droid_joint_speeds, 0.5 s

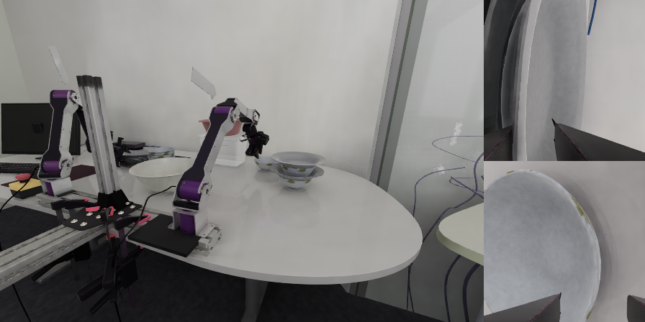R joints 1 137 121 -41 8 102, 590 -295 105, 51 -11 -85, -83 17 -53, 34. L joints 25 114 40 52 9 -86, 439 464 74, 89 25 -37, 36 9 93, 17. Camera -372 -583 348, 90 36 -27, 37 -93 0

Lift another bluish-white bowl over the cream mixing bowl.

[-0.03, 0.34, 0.36, -0.08, -0.02, -0.02, 0.60, 0.00, 0.00, 0.00, 0.00, 0.00, 0.00, 0.80]
